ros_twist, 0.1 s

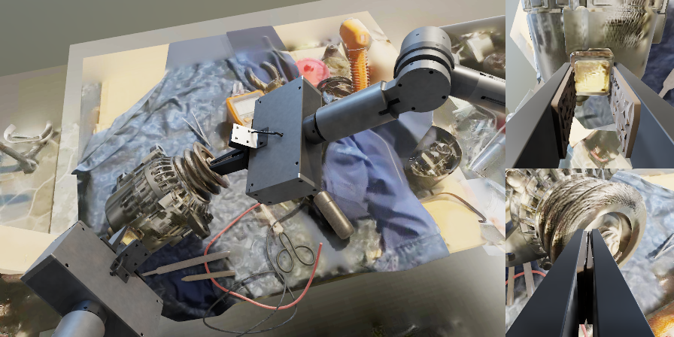R 480 157 147, 26 69 -68, 94 -34 1, 0. L 413 316 111, 71 -11 -70, -66 -45 -60, 20. Camera 196 187 647, 47 -13 -87, -26 -97 0

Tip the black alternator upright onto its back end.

right_twist: {linear: {x: -0.002, y: 0.025, z: 0.017}, angular: {x: -0.01, y: -0.01, z: -0.05}}
right_gripper: {position: 0.000}
left_twist: {linear: {x: -0.004, y: 0.014, z: 0.003}, angular: {x: -0.12, y: -0.01, z: 0.01}}
left_gripper: {position: 0.000}
